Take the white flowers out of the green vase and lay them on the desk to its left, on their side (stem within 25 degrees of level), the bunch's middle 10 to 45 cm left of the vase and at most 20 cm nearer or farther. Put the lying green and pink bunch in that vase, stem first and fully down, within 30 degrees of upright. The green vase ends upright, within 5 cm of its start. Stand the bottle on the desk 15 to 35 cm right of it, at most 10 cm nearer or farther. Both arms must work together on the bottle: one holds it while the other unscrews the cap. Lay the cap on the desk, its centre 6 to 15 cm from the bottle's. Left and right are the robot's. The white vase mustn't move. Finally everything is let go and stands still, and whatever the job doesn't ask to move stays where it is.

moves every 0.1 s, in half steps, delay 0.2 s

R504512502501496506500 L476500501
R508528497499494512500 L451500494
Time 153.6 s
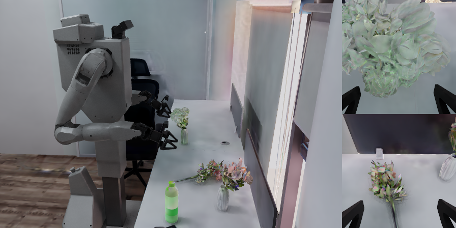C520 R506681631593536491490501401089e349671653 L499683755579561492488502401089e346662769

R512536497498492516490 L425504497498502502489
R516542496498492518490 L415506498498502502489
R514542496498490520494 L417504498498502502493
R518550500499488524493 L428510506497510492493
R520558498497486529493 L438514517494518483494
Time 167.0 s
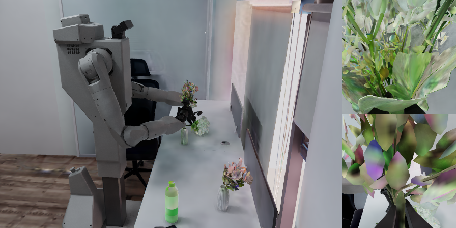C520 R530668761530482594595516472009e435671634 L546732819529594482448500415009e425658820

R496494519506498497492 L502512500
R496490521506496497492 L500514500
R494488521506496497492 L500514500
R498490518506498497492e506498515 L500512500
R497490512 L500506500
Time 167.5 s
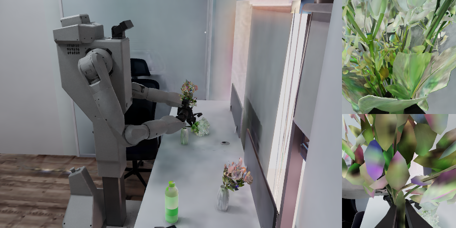C520 R530668765528480594596514475009e437671638 L547735819529594483448500415009e426659819

R497494508
R496496502
R496498500
R496498500
R496498500
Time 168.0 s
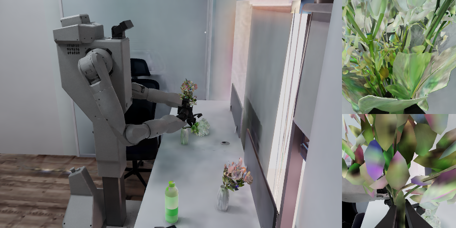C520 R530667767527479594596513475009e437671640 L547736819529594483448500415009e426659818

hold
hold
R502496500
R502498500
R502498500
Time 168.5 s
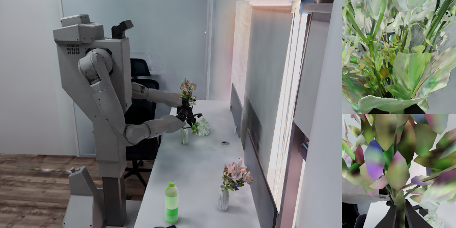C520 R529667767527478594596514476009e437671640 L547736819529594483448500415009e426659818

hold
hold
hold
L500500500500500500537
L500500500500500500537
L500500500500500500529
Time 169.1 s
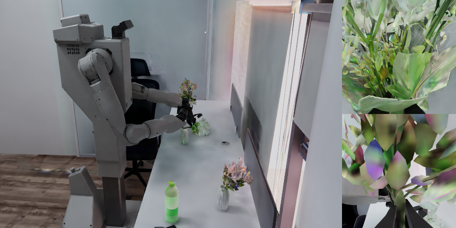C520 R529666767527477594596514476009e437670640 L547736819529594483448500415015e426659818

L500500500498500500509
hold
hold
hold
L494476503500500500505
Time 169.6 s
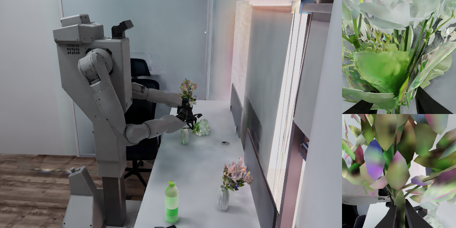C520 R529666767527477594596514476009e437670640 L547736820529594483448500415043e425659819

L489454507500500500505
L477426509500502500509
L467408528502500500507
L451402526497504494508
L439408511491508489505
